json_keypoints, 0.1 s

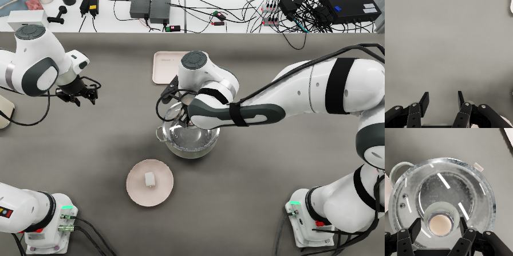R 332 -34 199, 0 1 -100, 85 -53 -1, 70. L 381 374 244, -1 0 -100, 12 -99 0, 54. Camera -77 -10 1032, 40 -3 -92, -2 -100 3
{"right": {"points": [332.7, -35.0, 318.7, 294.0, -10.2, 199.1, 370.3, -58.0, 198.4]}, "left": {"points": [382.0, 374.2, 363.7, 386.0, 337.5, 243.6, 376.7, 411.0, 243.7]}}

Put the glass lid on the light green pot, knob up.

{"right": {"points": [333.5, -34.7, 333.2, 295.0, -10.9, 213.4, 371.1, -58.4, 213.1]}, "left": {"points": [382.0, 374.2, 363.8, 385.9, 337.6, 243.7, 376.7, 410.9, 243.8]}}
